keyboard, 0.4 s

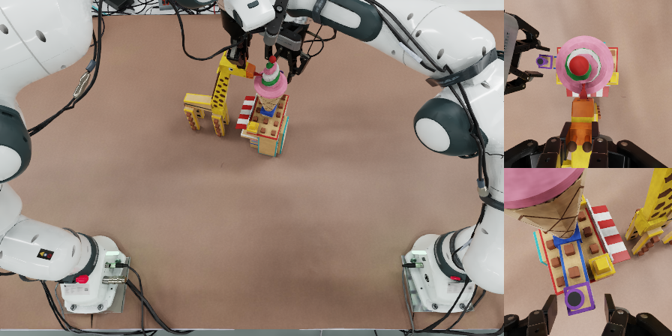R 76 811 602, -18 91 -36, -83 5 56, 57. L -32 638 524, 1 100 -1, -27 0 -96, 26. Camera 1038, -1 94 35, 100 1 0

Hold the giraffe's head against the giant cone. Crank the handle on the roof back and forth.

R> d11 r1 s6 e7 j1 x1 L> x26
